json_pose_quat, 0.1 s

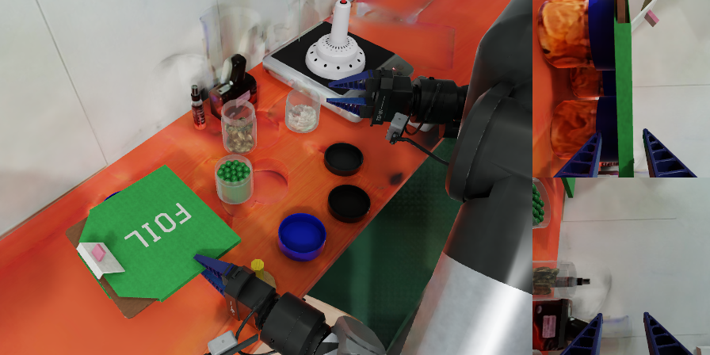R 341 -98 213, 82 57 0, 0 0 100, 37. L 353 303 91, 100 8 0, 0 0 100, 38. Camera 42 528 772, 38 -51 -77, -80 -59 0
{"right": {"position": [0.341, -0.098, 0.213], "rotation": [0.328, 0.327, 0.625, 0.628], "gripper": 0.037}, "left": {"position": [0.353, 0.303, 0.091], "rotation": [0.478, 0.482, 0.519, 0.519], "gripper": 0.038}}

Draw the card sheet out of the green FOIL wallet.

{"right": {"position": [0.342, -0.098, 0.213], "gripper": 0.036}, "left": {"position": [0.369, 0.303, 0.092], "rotation": [0.479, 0.480, 0.519, 0.521], "gripper": 0.033}}
